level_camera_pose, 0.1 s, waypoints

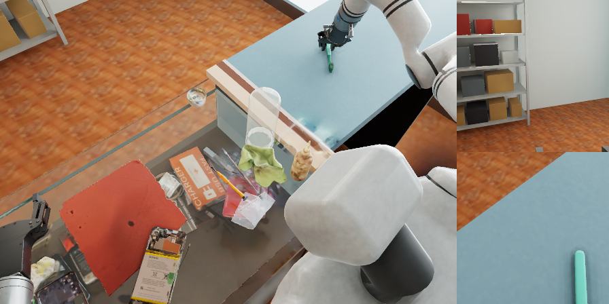R 288 637 789, 0 90 43, 100 0 0, 22. L -338 494 218, -39 27 88, 91 1 41, 62. Camera 651, 0 83 55, 100 0 0
R572659447500590543600500500022 L415624304461527588591501541062

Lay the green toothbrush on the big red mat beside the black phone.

R572660447500591542600500500000
